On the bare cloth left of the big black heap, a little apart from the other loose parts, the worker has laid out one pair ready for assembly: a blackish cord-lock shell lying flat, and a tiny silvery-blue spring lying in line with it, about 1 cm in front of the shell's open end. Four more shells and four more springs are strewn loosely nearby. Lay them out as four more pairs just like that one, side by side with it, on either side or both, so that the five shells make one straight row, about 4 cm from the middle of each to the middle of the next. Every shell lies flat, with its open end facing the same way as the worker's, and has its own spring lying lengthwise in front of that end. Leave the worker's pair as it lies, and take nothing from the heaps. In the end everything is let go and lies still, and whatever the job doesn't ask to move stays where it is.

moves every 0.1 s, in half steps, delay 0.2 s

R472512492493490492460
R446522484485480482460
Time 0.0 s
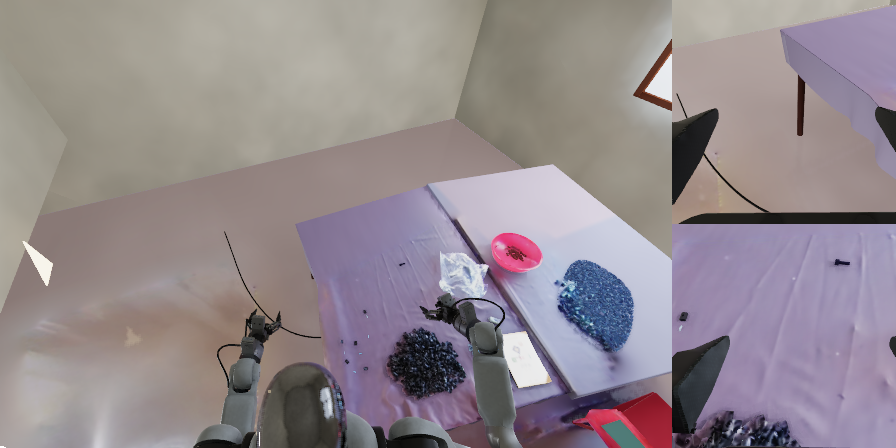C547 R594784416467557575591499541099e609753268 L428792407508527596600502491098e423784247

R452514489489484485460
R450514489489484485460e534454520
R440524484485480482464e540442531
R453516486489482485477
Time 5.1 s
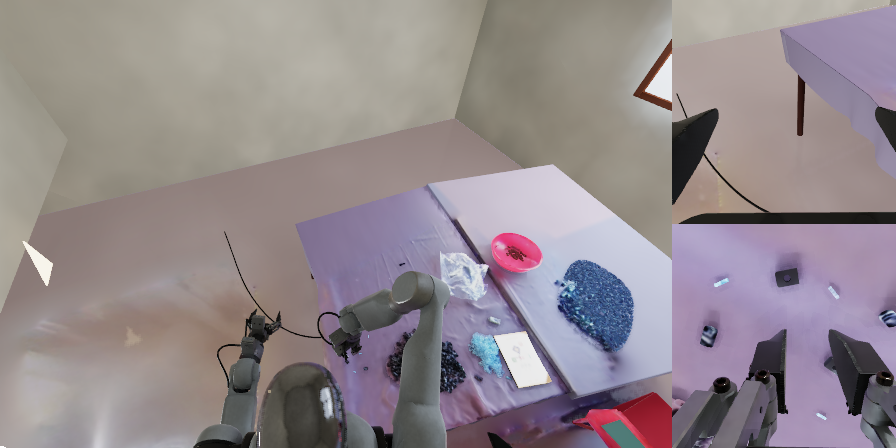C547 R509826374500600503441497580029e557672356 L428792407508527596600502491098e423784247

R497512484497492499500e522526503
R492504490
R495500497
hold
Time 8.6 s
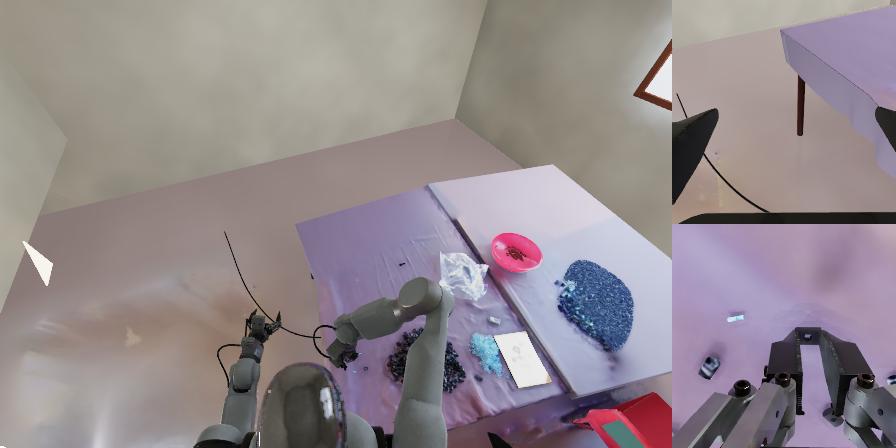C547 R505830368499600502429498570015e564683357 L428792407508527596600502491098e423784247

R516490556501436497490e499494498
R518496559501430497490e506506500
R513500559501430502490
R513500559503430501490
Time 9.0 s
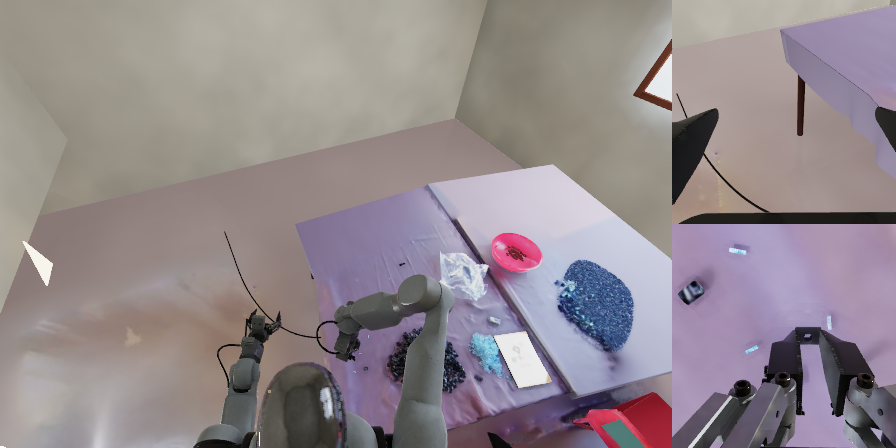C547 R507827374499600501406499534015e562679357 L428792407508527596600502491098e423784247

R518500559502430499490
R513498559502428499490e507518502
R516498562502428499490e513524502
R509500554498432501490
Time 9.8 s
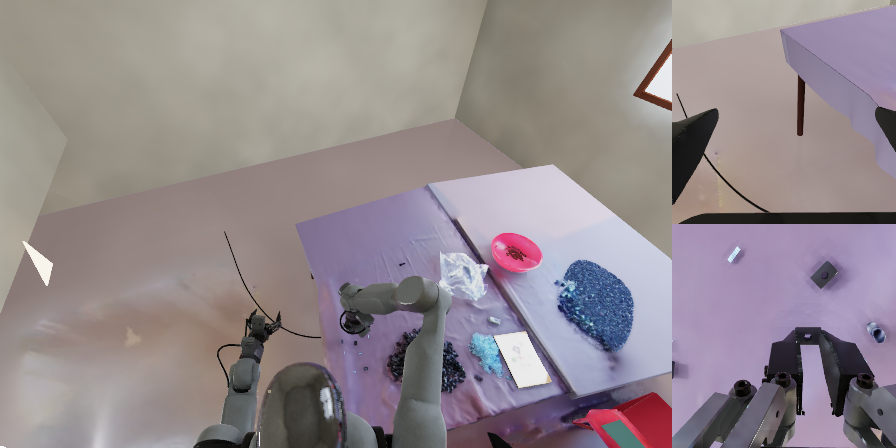C547 R514827394498600499428498431015e561683358 L428792407508527596600502491098e423784247

R522496560501428497490
R525496561503428497490
R521496563503428497490
R520496559501428497490e487524506
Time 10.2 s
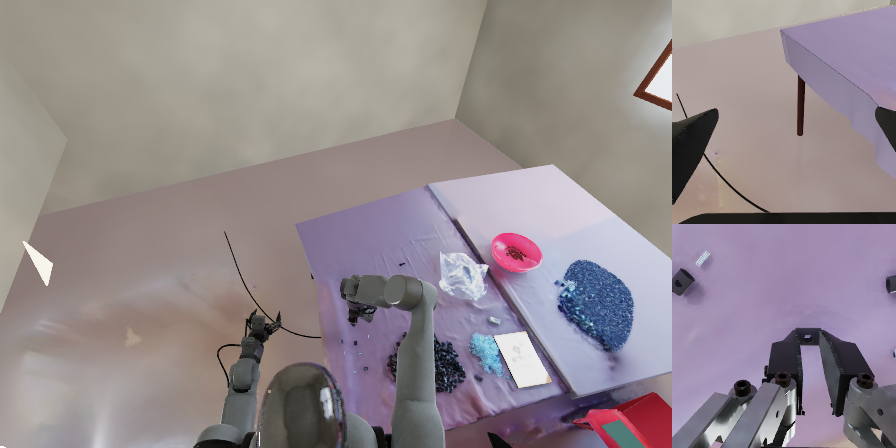C547 R518827404498600498475497403015e553682359 L428792407508527596600502491098e423784247

R518498555501434497490e502532506
R510498549501442502490
R506514536501462502490
R508532523501482497490
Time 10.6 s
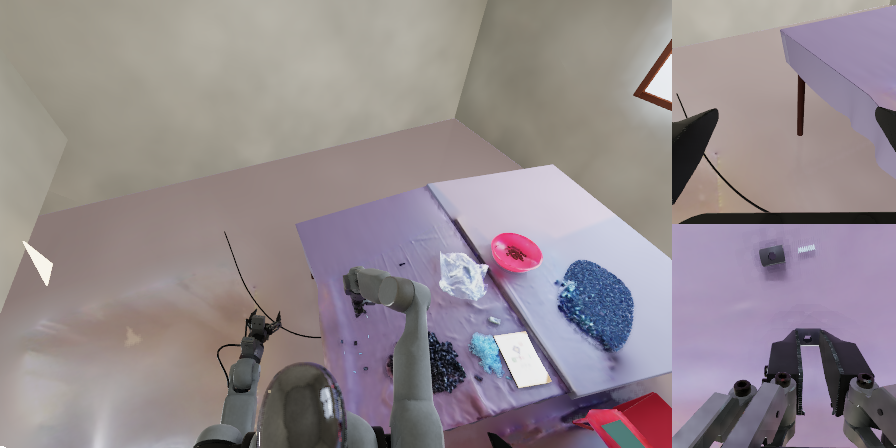C547 R522827415500600497527498404015e549686360 L428792407508527596600502491098e423784247

R506536506499494498490e509546503
R503526503e519538500
R497514505
R497510503
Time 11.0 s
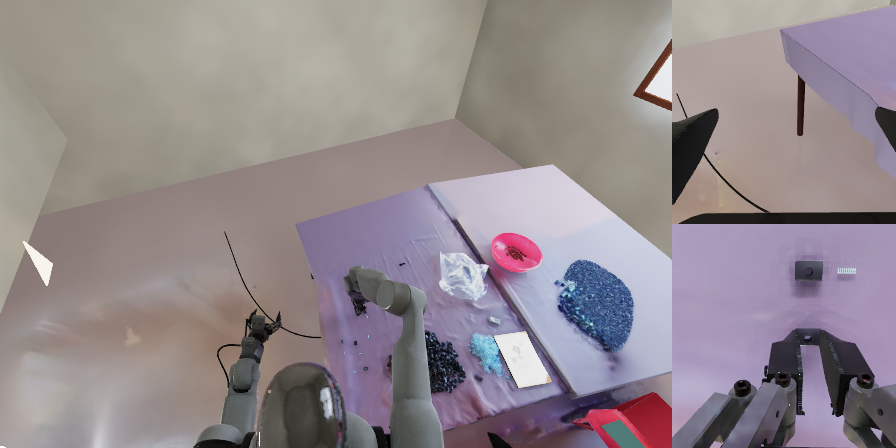C547 R524832419501600497540497409015e548693361 L428792407508527596600502491098e423784247

R499504503
Re508508499
R499498504e508506499
hold
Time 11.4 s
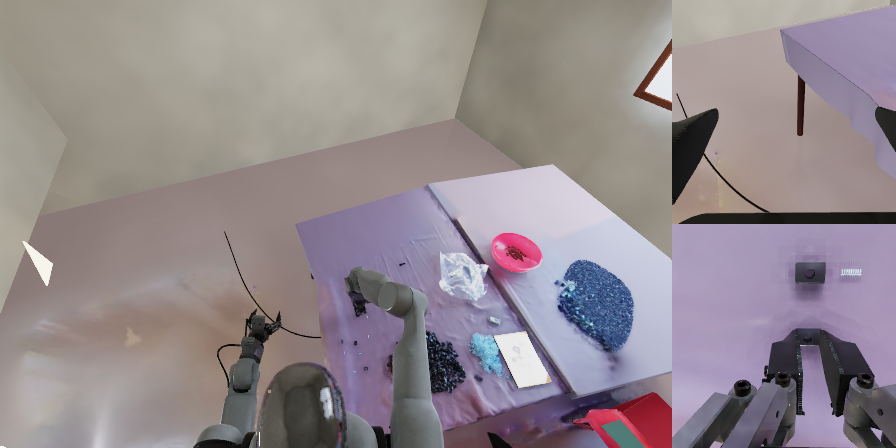C547 R523834419500600497540498408015e550695361 L428792407508527596600502491098e423784247

hold
hold
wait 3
R502498499500500500515
R501496497499500498515
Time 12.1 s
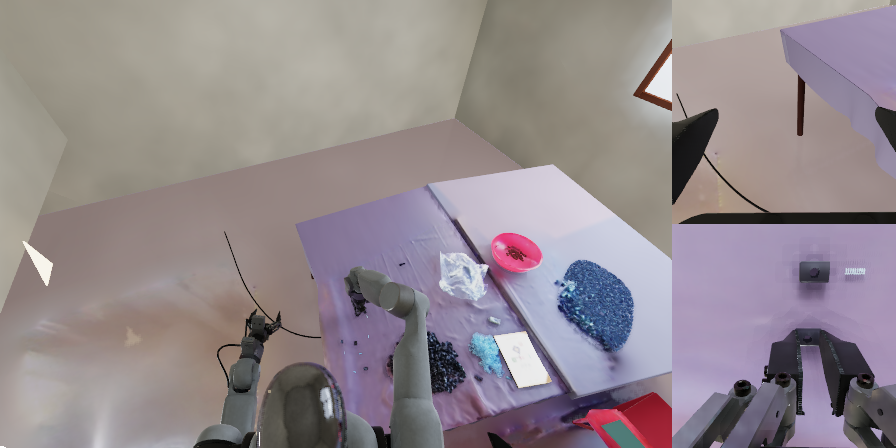C547 R523834419500600498540498408015e551696361 L428792407508527596600502491098e423784247

R501486497499500498512
R497478499e520492498
R499476492e532486496
R496476480
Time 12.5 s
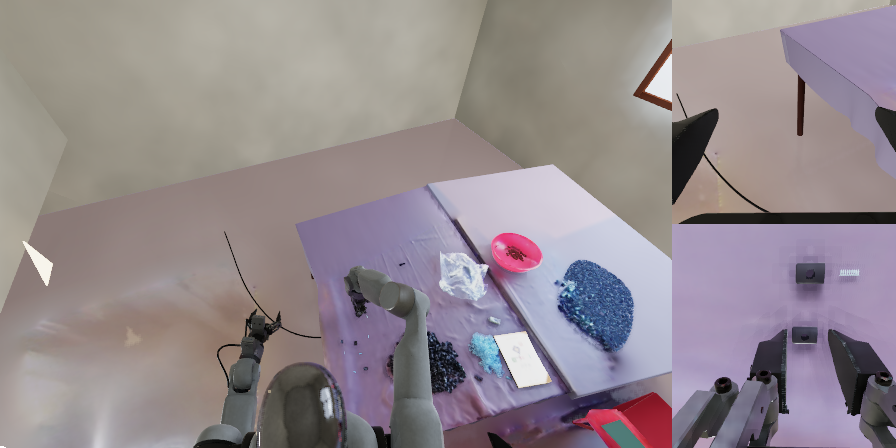C547 R524833419501600497540497408028e552695360 L428792407508527596600502491098e423784247

R498480444499506503493
R501484415501510502493
R504494385498510501495
R503500370496508501500e568468477
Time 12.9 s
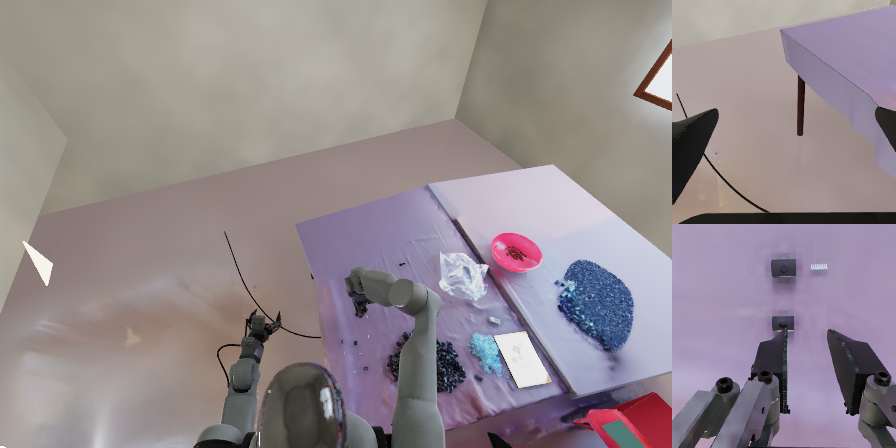C547 R525828413501600499536498407025e559690359 L428792407508527596600502491098e423784247

R506500365496510501500e570478475
R503498368497510503500
R499498370499510503500
R503498370499510503500
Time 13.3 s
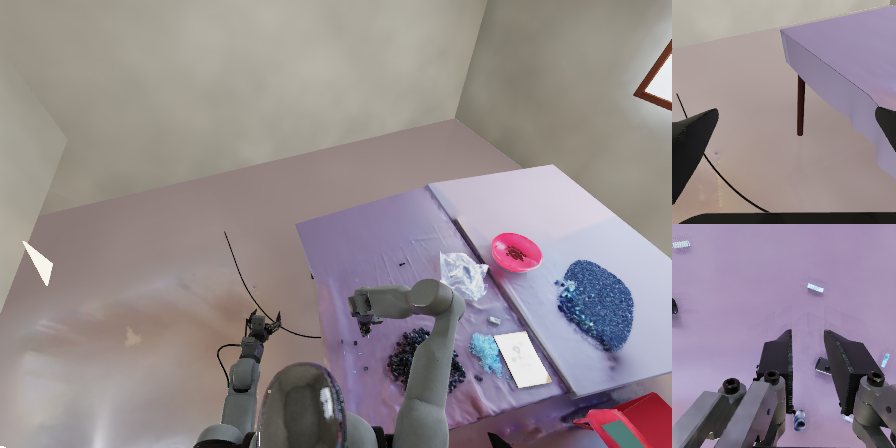C547 R528828390501600498527498404023e572684354 L428792407508527596600502491098e423784247

R501498375497508503500
R501496388496508501500e521484487
R498502425498506501500e496480499
R503508459
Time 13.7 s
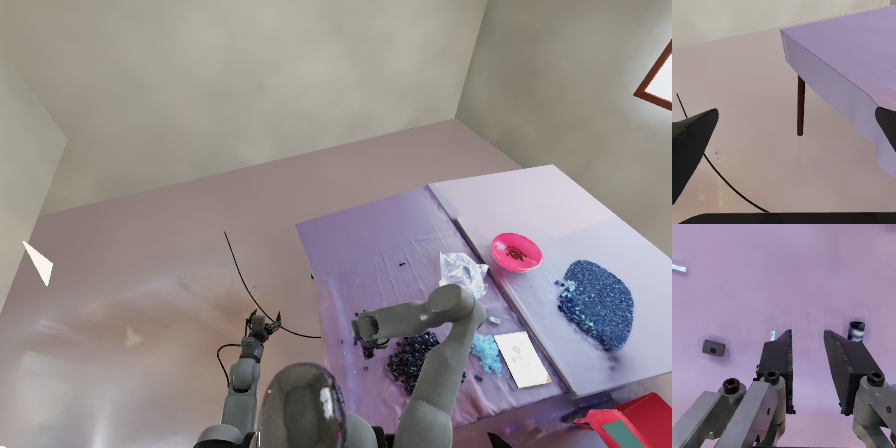C547 R529828366500600498518498402023e582682350 L428792407508527596600502491098e423784247

R503506484
R499502492
hold
hold
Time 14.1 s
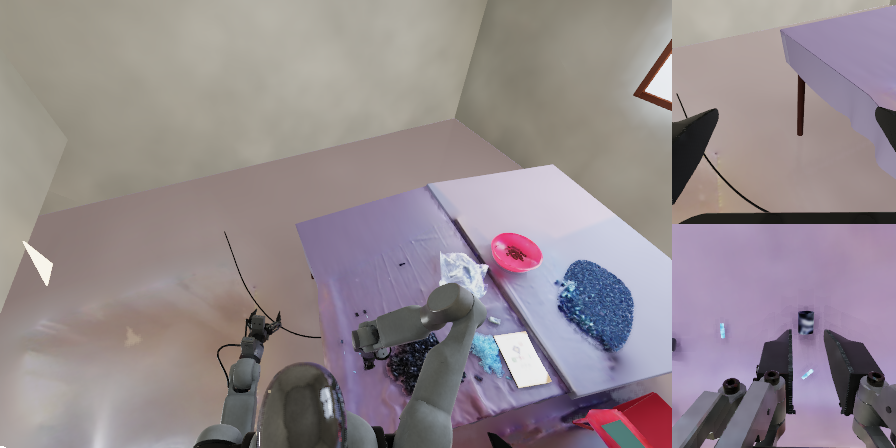C547 R529829358500600498517498401023e582681350 L428792407508527596600502491098e423784247

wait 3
R500512500
R502522499
R501524502
R499520504e465492516
R499514504e461482515
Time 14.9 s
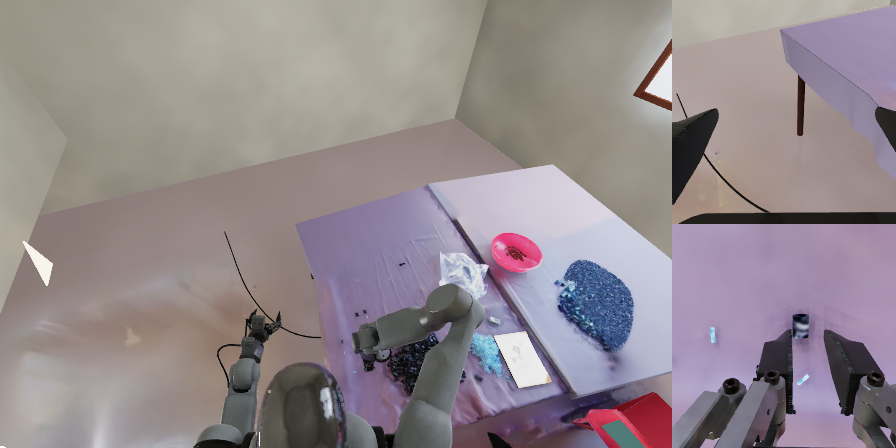C547 R530832357500600497517497401023e581682350 L428792407508527596600502491098e423784247

R505506509
R505502509502500499484
R500500506501500502484
R499500504501500502490e475482506
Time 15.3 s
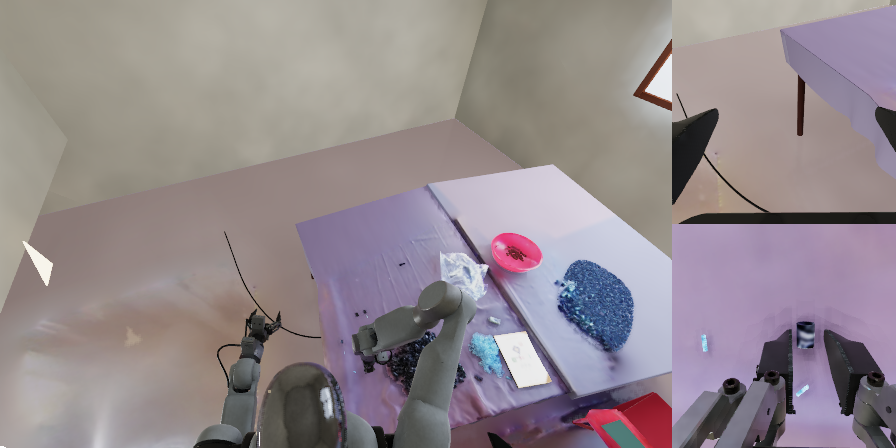C547 R530834357500600497517497401020e576681353 L428792407508527596600502491098e423784247

R500498506e469478508
R502486506
R502476506
R497480503
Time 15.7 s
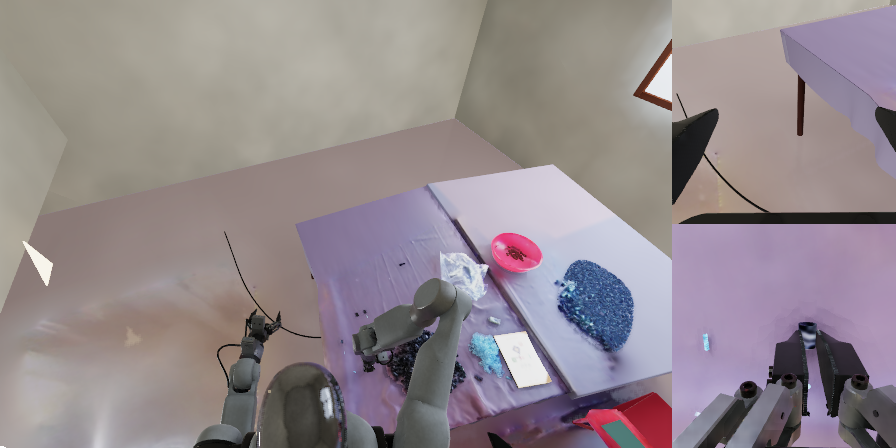C547 R530834357500600497517497401011e573679353 L428792407508527596600502491098e423784247

R496492501e486486503
R497498499e484490503
hold
hold
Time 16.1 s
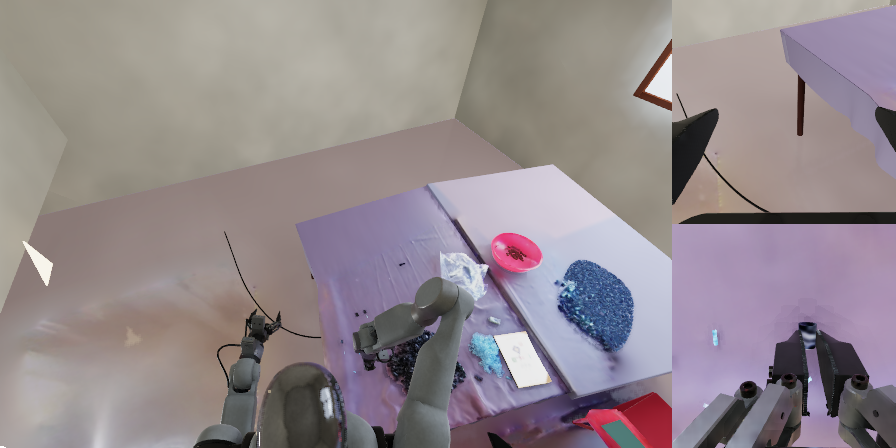C547 R530832358499600497517497401011e573676353 L428792407508527596600502491098e423784247

hold
hold
hold
hold
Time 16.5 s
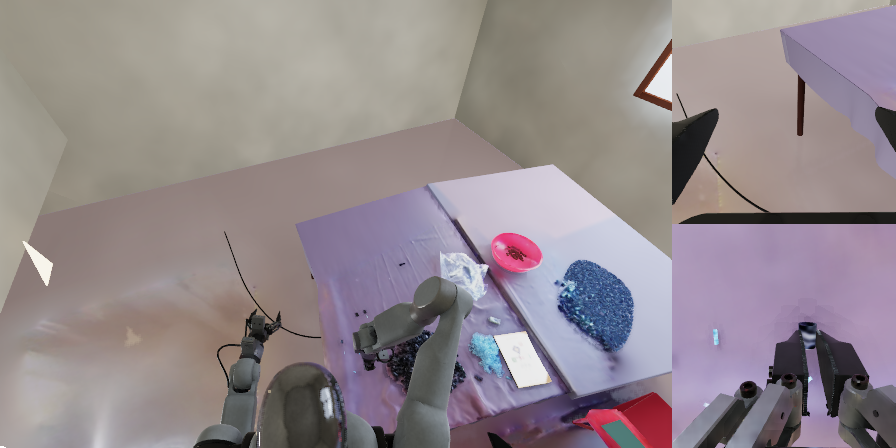C547 R530831358499600497517498401011e572676353 L428792407508527596600502491098e423784247

hold
hold
R497488509500504500490
R496478518500510500490
R484478554502532499490
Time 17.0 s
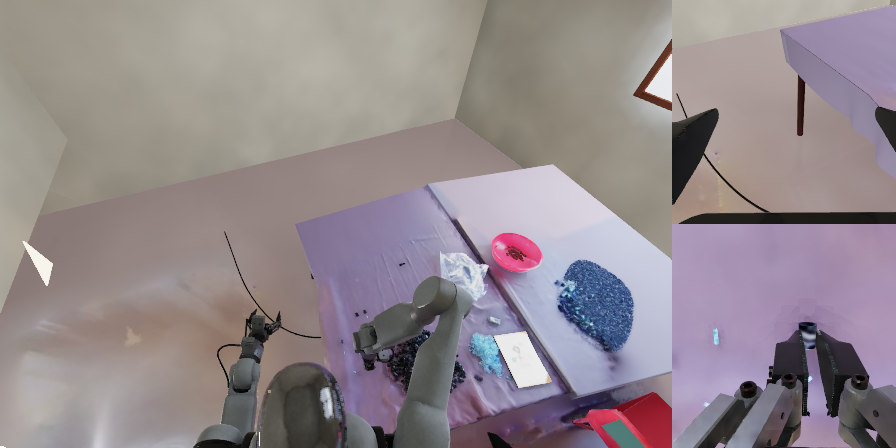C547 R530831358499600497516497401011e572675353 L428792407508527596600502491098e423784247

R477484583502552499490e481500506
R468492607503564501490e467510515
R472496619504568499490
R471500623504570499490
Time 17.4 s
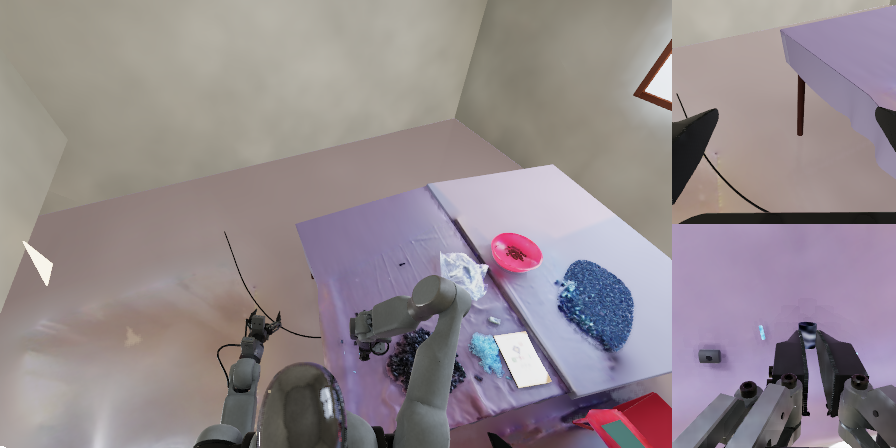C547 R525828367499600496488496401011e570675353 L428792407508527596600502491098e423784247

R466500621503570501490e454532521
R465500623503570501490e440528522
R474500626505570496490
R479500614503566497490
